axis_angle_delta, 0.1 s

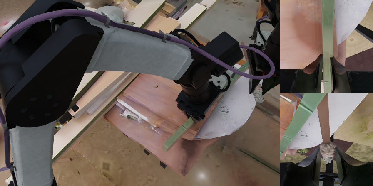R 337 -250 31, -1 10 -100, 0 -100 -10, 28. L 240 -79 19, 24 -28 -93, -64 -77 7, 14. Camera -79 5 551, 58 10 -81, 11 -99 -5

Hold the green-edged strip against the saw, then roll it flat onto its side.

right position: 0.7 1.0 2.3; rotation: -0.07 -0.28 -0.96 12.4; gripper: 0.0
left position: 0.0 0.0 0.0; rotation: -0.74 0.66 0.16 2.3; gripper: 0.0
